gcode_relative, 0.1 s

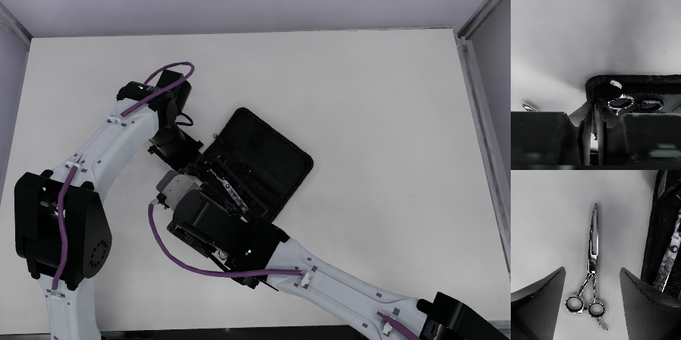R 254 103 70, 38 53 -76, 80 -60 -2, 53. L 374 128 15, -14 -14 -98, 74 -67 -1, 2. Camera 152 0 761, 29 0 -96, -2 -100 0

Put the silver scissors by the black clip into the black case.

T1 G91 G1 X0.0 Y0.7 Z-5.0 A0.0 B0.0 C0.0 S54.0
T2 G91 G1 X0.0 Y0.0 Z0.0 A0.0 B0.0 C0.0 S0.0
